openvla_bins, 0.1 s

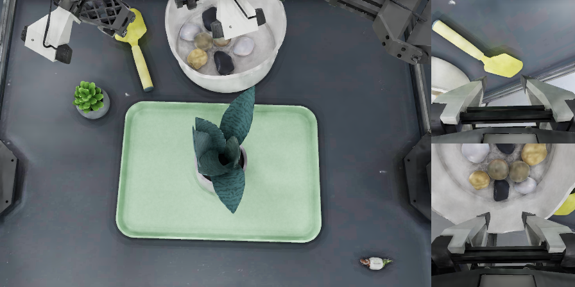R -9 -271 788, -9 6 99, -93 34 -11, 50. L -203 -237 787, 10 7 99, -87 -49 12, 53. Camera 791, 1 -28 -96

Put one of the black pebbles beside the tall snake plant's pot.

128 128 129 128 128 129 207 128 128 129 128 128 129 217
